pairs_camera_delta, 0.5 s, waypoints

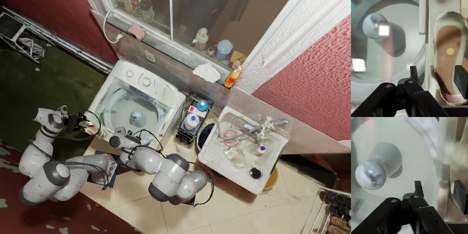R -342 161 1469, -1 7 100, -49 87 -6, 40. L -629 48 1427, 47 20 86, -46 89 5, 46. Camera 1899, 0 -19 -98

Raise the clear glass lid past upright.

R: position x=-104 y=-33 z=+46 rotation rx=+5.3 ry=-9.0 rz=+1.1 grip=+1 | L: position x=+11 y=-50 z=-56 rotation rx=+12.1 ry=-2.9 rz=-2.7 grip=+1
